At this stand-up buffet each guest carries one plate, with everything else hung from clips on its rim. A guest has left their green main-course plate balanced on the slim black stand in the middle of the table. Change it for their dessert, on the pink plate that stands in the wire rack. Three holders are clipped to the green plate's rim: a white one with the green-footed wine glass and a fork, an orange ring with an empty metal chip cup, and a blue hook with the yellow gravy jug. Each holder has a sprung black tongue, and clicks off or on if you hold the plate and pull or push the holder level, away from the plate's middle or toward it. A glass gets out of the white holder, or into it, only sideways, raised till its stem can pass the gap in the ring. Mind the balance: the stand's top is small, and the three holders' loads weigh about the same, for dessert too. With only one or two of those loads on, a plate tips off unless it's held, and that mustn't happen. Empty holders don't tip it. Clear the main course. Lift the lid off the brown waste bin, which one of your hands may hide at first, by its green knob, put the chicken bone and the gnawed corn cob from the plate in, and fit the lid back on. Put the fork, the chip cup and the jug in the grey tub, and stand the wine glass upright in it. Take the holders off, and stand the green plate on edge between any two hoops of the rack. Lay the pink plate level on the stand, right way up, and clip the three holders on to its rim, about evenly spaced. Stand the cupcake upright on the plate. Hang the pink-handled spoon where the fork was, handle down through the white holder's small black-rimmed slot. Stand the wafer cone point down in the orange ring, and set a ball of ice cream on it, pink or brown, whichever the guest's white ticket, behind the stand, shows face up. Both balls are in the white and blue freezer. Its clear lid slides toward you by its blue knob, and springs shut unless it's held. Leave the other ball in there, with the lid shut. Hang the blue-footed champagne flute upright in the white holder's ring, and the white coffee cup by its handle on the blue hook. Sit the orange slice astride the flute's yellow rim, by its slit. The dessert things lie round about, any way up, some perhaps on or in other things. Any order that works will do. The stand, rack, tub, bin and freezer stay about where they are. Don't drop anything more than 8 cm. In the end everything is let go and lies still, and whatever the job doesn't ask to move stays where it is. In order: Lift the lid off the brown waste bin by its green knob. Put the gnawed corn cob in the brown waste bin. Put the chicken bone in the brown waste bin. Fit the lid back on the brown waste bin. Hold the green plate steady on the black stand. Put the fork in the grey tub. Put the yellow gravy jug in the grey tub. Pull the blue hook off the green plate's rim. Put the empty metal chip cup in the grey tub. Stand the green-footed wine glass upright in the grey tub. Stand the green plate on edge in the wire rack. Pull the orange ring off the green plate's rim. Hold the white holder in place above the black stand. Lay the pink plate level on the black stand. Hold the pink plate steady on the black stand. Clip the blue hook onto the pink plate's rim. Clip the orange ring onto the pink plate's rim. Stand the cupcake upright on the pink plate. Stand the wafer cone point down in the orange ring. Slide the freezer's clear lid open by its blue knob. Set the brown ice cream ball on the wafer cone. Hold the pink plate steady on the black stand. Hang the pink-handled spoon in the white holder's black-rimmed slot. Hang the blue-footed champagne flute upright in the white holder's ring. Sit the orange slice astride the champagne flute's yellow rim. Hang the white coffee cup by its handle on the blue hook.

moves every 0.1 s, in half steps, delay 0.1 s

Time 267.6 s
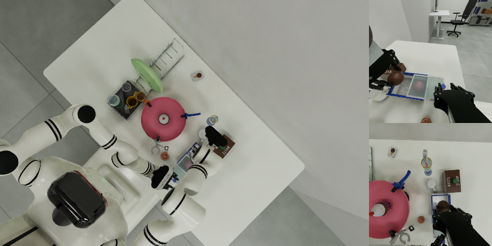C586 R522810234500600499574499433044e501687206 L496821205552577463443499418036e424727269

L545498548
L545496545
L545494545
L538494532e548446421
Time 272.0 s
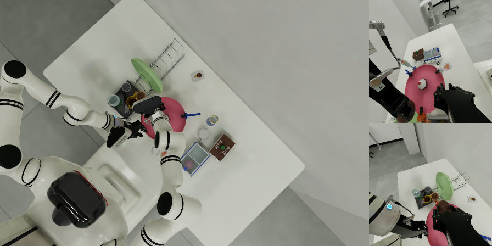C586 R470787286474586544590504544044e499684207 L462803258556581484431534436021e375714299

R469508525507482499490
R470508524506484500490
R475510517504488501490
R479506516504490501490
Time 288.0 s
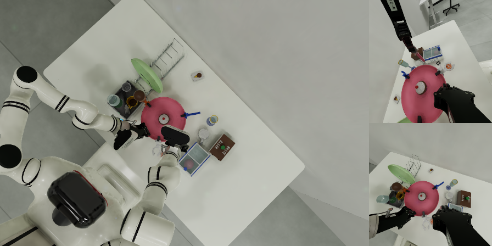C586 R499784249513594532593499464008e480658200 L466810256556582485432535436004e379722296

R465504482501484499493
R473504482500488500493
R479504487500490500493
R482504490500494500493
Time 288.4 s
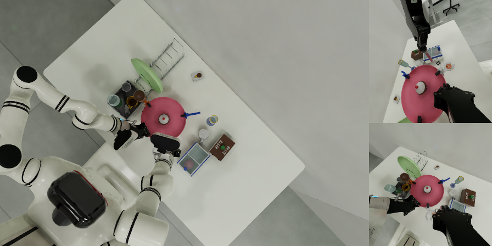C586 R492785245510594534596499474008e477657200 L466810256556582485432535436004e379722296

R486502492501494499493
R489502492
R489502492500494500493
R487502493
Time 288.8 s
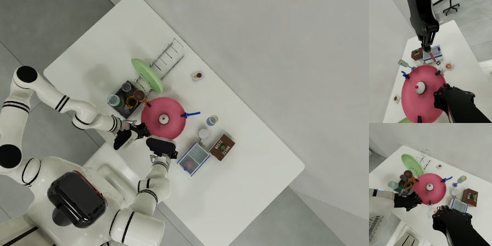C586 R489785243509593535597499477008e476656201 L466810256556582485432535436004e379722296

R487502493500496500493
R493502496
R497502497
hold
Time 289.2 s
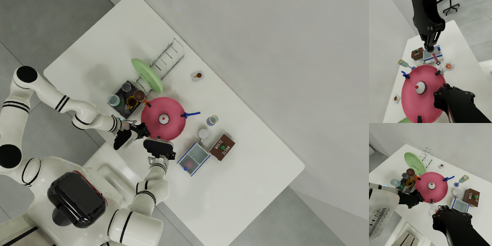C586 R487786242508593535598499480008e475656201 L466810256556582485432535436004e379722296

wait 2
R501504499500498500493
R501508499500496500493
R500510497
R501512499
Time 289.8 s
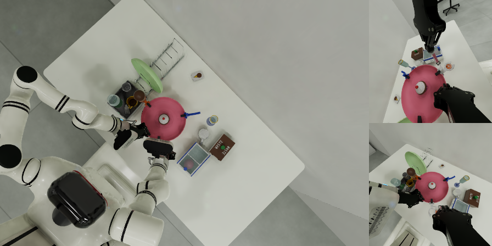C586 R487787242508593535598499481008e475657202 L466810256556582485432535436004e379722296

R501516499
R501520499
R500522500
R501526499
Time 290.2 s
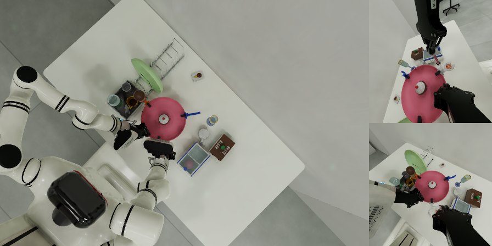C586 R487790242507593535598499482008e475660204 L466810256556582485432535436004e379722296

R501528499
R501530499
R501532499
R500532497
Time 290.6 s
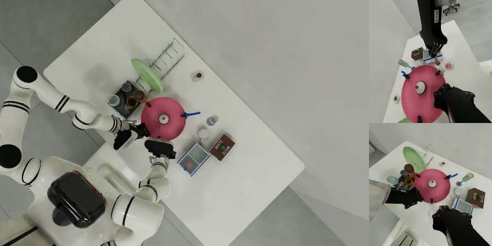C586 R487795242508593535598499482008e475665208 L466810256556582485432535436004e379722296

R500532497
R501530499
R501520499
R500518497
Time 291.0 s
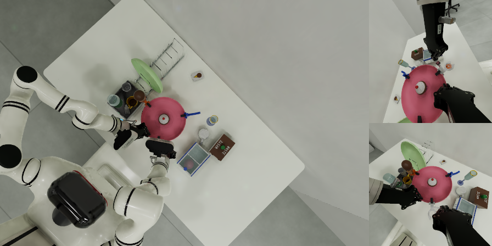C586 R487801242508593535598499482008e474670212 L466810256556582485432535436004e379722296

R501518499
R501518499
R501512499
R501512499
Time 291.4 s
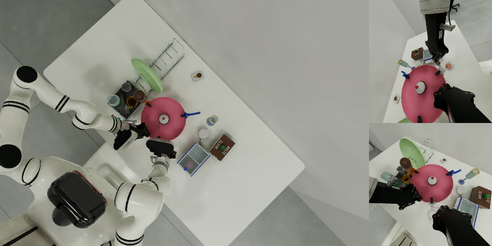C586 R487804242507593535598499482008e474673213 L466810256556582485432535436004e379722296

R501514499
R500510500
R500508500
R500508500
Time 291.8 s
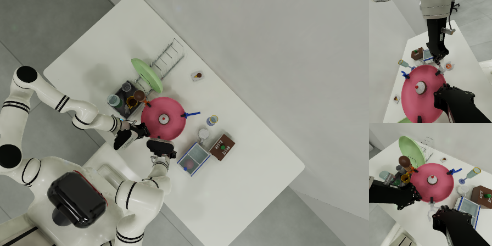C586 R487806242508593535598499482008e474675214 L466810256556582485432535436004e379722296

R501506499
hold
hold
hold
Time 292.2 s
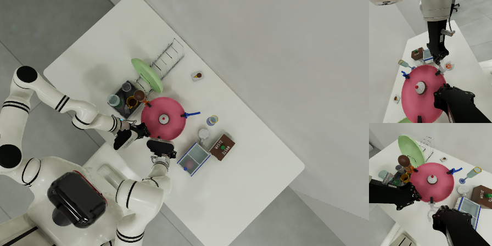C586 R487806242508593535598499482008e474676214 L466810256556582485432535436004e379722296

hold
R500500500500500500514
R500500500500500500512
R500500500500500500509
hold
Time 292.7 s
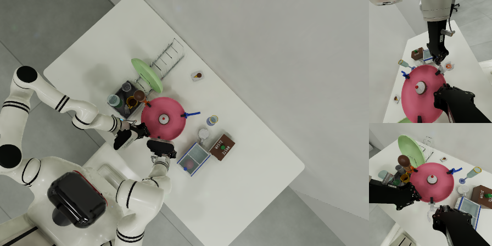C586 R487806242508593535598499482018e475676214 L466810256556582485432535436004e379722296

hold
hold
hold
R499486493
R497472489
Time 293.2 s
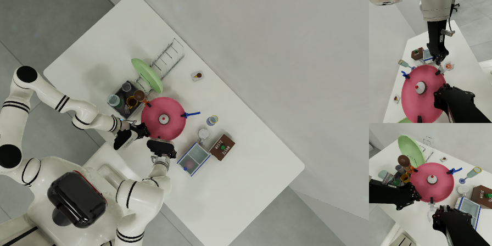C586 R487806242507593535598499482018e475675214 L466810256556582485432535436004e379722296

R516454499507500499500
R533446507514500497500
R550460521520502497534
R558476532524502496534
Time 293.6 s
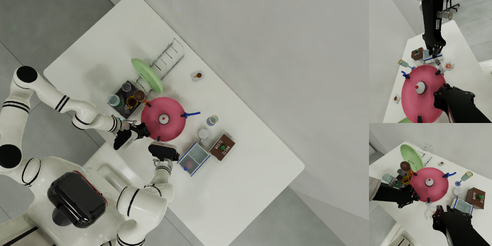C586 R492798241509591541598499482024e478670211 L466810256556582485432535436004e379722296

R564484532524504496522
R537492520516502499505
R540500520516502499500
R554506528520502497500
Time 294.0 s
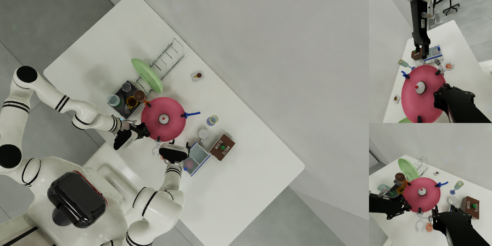C586 R503795248511583555598499482051e488674209 L466810256556582485432535436004e379722296

R566510530524504496500
R538508516514502497500
R535514513513502499500
R548516528520500497500
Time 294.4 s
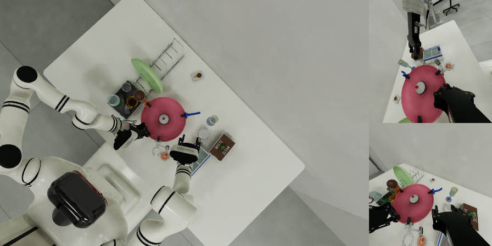C586 R513796254514574565598499480051e497683207 L466810256556582485432535436004e379722296

R564522527521502496500
R537516514513502499500
R534516514513502499500
R540516523517500497500
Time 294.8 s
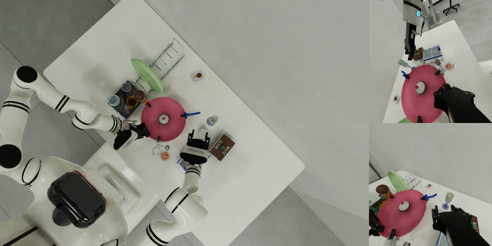C586 R523799258517566573598499479051e504692205 L466810256556582485432535436004e379722296

R542518517517502497500
R531516511513502499500
R523512511510500499500
R510506507
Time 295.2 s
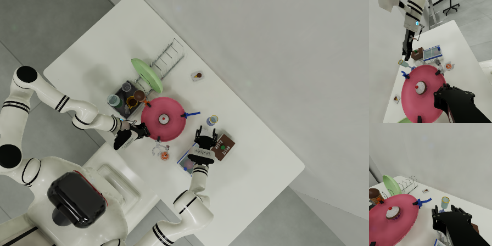C586 R531802262519557580598498478051e508701201 L466810256556582485432535436004e379722296

R508506506504500501500
R511506508506500500500
R513506507
R508506506504502501500
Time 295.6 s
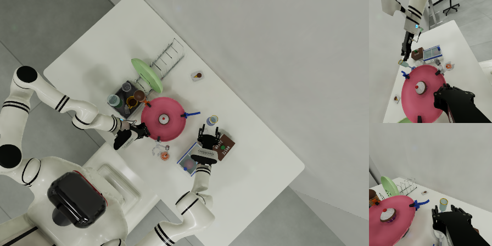C586 R534803263519554582598498479051e510705200 L466810256556582485432535436004e379722296

R511506506506502500500
R510508504
R508504506504500501500
R504502504
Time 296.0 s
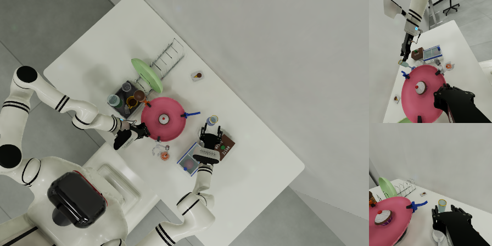C586 R536803265520551583598499478051e510708199 L466810256556582485432535436004e379722296

hold
hold
hold
R501508510
R503514520
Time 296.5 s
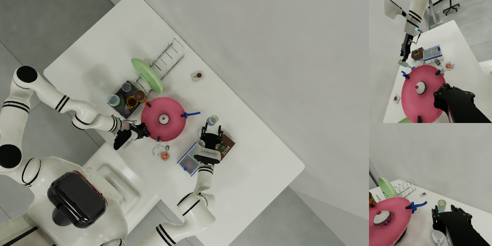C586 R537804265519551584598499478051e510710198 L466810256556582485432535436004e379722296

R504522530
R507526535499500499500
R504522527
R500518517
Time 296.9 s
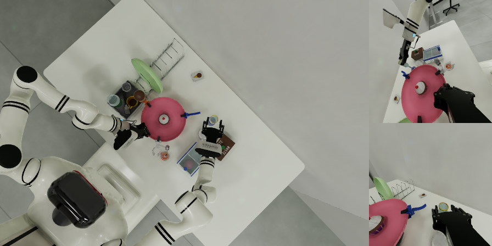C586 R538808272520551584598498478051e509714199 L466810256556582485432535436004e379722296

R500512511
R500506508
R500504503500500500470
R500502500500500500470
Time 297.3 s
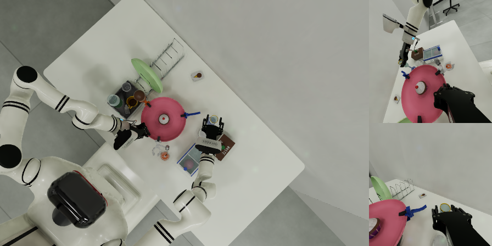C586 R538809274520551584598498478046e508716200 L466810256556582485432535436004e379722296

R499502499500500500480
R500500500500500500487
R500500500500500500487
R500500500500500500487
R500492500
R500482500
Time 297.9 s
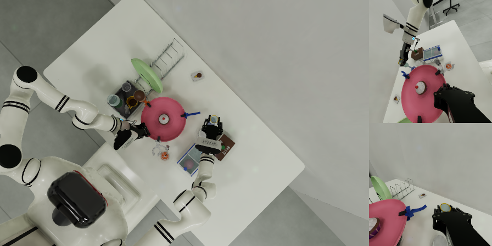C586 R538809274519551584598499478035e508715200 L466810256556582485432535436004e379722296

R503462500
R504444504
R507448507
R508462506
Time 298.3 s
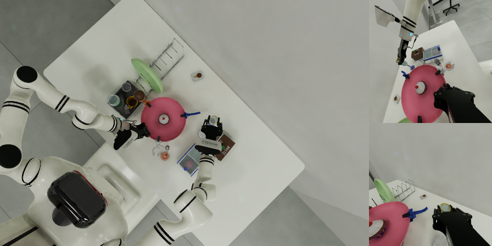C586 R538802274519551584598499478035e508709201 L466810256556582485432535436004e379722296

R506480503
R503490503
R503494503
R503494503
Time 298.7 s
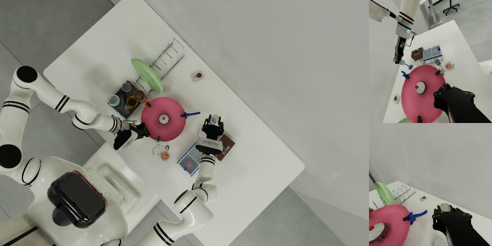C586 R538800274519551584598499478035e509706201 L466810256556582485432535436004e379722296

R503494503
R503494503
R503496503
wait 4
R497494503493498501490
R497490506486496503490
